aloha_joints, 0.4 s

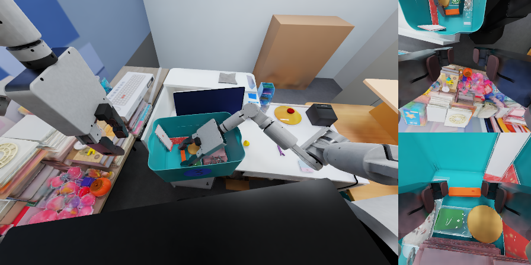R joints -58 69 52 -89 77 78 -60, 399 43 43, -8 75 -66, 100 7 -4, 84. L joints -22 79 -32 -97 -120 121 -10, 331 233 345, 0 0 -100, -100 4 0, 60. Torso joints 265. Base. Head -9 54. Camera 62 -10 741, 57 -8 -81, -14 -99 0
[-0.379, 1.374, -0.567, -1.690, -2.097, 2.113, -0.172, 0.59, -1.020, 1.198, 0.914, -1.561, 1.353, 1.354, -1.039, 0.84, 0.265, 0.000, 0.000, 0.000, -0.150, 0.949]

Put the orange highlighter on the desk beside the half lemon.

[-0.379, 1.374, -0.567, -1.690, -2.097, 2.113, -0.172, 0.59, -0.977, 1.179, 0.933, -1.609, 1.379, 1.397, -0.983, 0.83, 0.265, 0.000, 0.000, 0.000, -0.149, 0.948]
